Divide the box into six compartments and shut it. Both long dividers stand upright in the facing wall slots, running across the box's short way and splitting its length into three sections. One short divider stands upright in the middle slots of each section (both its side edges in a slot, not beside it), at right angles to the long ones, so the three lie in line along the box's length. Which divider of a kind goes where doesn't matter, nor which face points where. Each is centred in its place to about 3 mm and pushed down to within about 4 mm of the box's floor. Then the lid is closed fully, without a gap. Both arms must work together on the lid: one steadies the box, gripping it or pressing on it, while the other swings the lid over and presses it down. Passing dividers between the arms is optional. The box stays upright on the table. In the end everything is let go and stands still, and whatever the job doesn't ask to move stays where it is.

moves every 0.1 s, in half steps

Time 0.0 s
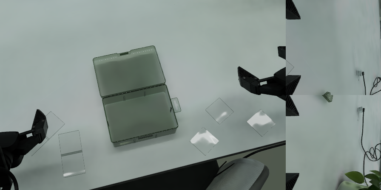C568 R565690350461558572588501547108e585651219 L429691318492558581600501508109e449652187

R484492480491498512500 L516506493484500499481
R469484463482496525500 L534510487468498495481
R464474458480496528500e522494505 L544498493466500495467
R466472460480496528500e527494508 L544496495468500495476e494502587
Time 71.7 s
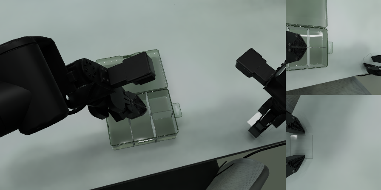C568 R572713314500600500576500565048e619600276 L499691316549587510519500402001e414602255

L498504498
hold
hold
R500500500500500500504 L500510498498502500504
L500516498
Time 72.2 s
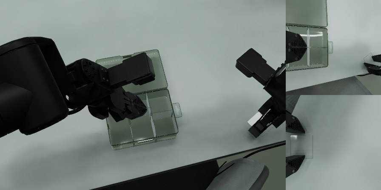C568 R572713314500600500576500565048e619600276 L499692316549587509518500402001e415603255

L500520498
L502520498500498500500
L500526498
L501530496
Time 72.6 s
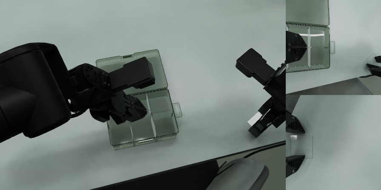C568 R572713314500600500576500565048e619600276 L500696316549587510519500402001e416605255

L500532498
L500532498
L500524498
L500514498
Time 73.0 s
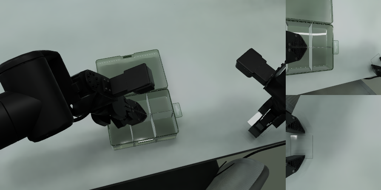C568 R572713314500600500576500565048e619600276 L500701316549587509519500402001e417607255

L500504500500500500514
L500500500500500500511
L500474500500500500511
L500450500500500500505
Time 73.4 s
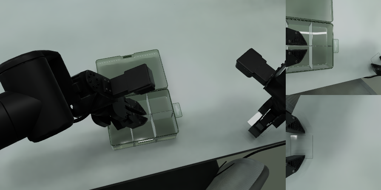C568 R572713314500600500576500565048e619599276 L500699315549587509519499402012e417607255

R494468501503500503500 L505426505497494497505
R487436501505498505500 L511418506493486494500
R465434509513494515500 L517436508490478490509e495502495
R445448511522490523500 L519456508486474487508e501518494
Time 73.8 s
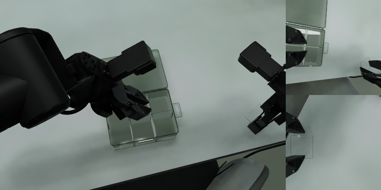C568 R567703314493600506574501567048e623595273 L502686316552585509530491405018e415604255

R461472502515494517500 L512480501488482489506
R460474497515494517500 L514480503488482491507
R446466505522490523500 L518474502484476488506
R460476497513492517500 L514478503491484492500
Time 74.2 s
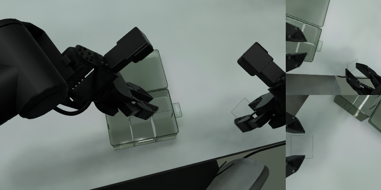C568 R558697315479596517570503571048e629592267 L505682316556582509542480412025e416606254

R462478498513494517500 L511480504490482492500
R446468505520492523500 L518474502484476488500
R462476496513492515500 L513480505490482492500
R462478494513492517500 L511480504490482492500
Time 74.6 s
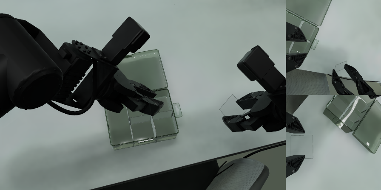C568 R550692315467591525566503575048e632590263 L507678316560580510551472419026e417609254

R447470501519490525500 L516476501484476488500
R464480494513494515500 L514480503490484492500
R465482492511494515500 L514480503490482492500
R447470501520492523500 L516474501484476488500
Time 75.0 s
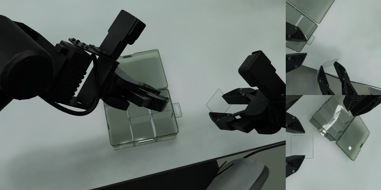C568 R539685317452580535561502579048e634589260 L510674316563576511561460432026e418612253

R462480496513494517500 L512482503490484492500
R467486491509494514500 L509484504491484492500
R463478500515492517500 L514480501488482491500
R460480496513492517500 L512482503488482491500
